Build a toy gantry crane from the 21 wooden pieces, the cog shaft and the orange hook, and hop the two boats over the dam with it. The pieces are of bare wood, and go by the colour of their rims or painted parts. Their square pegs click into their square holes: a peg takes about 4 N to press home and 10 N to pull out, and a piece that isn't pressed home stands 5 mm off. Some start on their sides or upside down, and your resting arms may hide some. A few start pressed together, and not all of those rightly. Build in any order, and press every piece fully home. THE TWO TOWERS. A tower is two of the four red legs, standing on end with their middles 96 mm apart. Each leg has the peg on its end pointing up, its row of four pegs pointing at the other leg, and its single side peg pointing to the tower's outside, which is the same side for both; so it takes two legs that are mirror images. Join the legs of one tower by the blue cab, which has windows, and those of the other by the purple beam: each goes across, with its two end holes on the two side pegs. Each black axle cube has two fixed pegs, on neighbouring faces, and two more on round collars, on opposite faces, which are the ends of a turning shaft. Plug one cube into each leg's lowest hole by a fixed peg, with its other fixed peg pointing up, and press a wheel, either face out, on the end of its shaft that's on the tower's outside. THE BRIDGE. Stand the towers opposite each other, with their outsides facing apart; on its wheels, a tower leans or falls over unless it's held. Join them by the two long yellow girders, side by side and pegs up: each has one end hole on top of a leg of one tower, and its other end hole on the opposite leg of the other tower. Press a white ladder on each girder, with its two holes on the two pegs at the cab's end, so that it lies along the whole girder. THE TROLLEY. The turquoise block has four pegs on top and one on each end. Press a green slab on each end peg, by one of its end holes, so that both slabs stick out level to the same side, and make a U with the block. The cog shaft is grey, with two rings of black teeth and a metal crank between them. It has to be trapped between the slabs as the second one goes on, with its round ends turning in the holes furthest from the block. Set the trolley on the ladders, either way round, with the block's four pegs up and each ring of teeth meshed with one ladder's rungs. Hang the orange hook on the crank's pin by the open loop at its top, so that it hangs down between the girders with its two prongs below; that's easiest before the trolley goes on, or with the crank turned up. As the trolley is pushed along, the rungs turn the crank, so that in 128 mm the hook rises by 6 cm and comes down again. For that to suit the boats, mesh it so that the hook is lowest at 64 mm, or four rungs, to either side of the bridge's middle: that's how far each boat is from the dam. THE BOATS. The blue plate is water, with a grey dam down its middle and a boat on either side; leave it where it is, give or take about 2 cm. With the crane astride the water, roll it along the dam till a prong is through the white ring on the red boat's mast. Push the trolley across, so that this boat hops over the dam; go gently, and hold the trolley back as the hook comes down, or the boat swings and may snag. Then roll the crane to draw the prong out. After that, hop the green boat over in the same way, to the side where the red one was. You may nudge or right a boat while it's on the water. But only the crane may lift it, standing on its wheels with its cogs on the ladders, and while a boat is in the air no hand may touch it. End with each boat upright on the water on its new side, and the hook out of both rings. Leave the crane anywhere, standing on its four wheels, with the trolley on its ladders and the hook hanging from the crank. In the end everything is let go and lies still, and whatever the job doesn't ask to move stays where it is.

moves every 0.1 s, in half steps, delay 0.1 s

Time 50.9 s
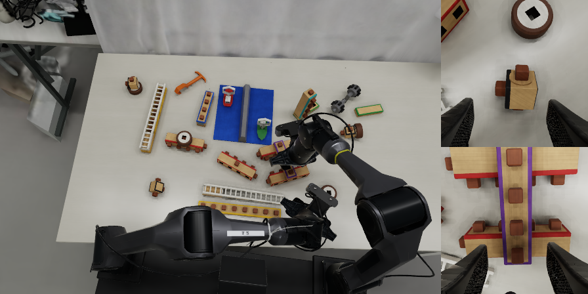C567 R558720329499600503596501527051 L569725292528589535578500438064

hold
L504508500502502498500
L508516501
L513528505
L515534508
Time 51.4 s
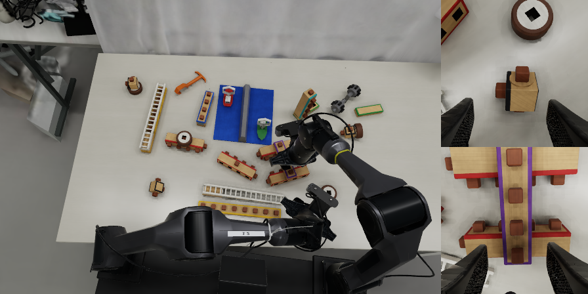C567 R558720329499600503596501527051 L569727293528589536577502437064

L517530510
L513516511
L513510511
L514510513
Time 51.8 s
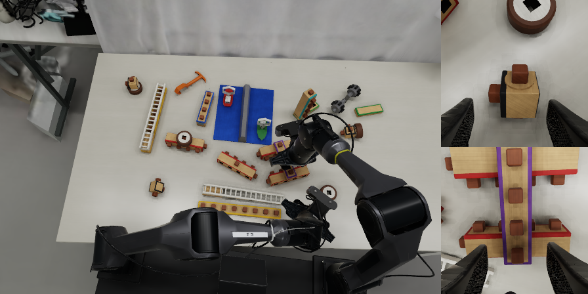C567 R558720329499600503596501527051 L571731293528589536577502436064

L512512515
L510512515
L510510515
L510508515
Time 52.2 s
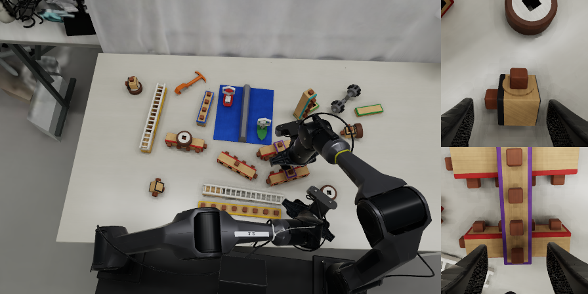C567 R558720329499600503596501527051 L571734294528589536577502436064

L510506513
L509504511
L507500509
L507498509
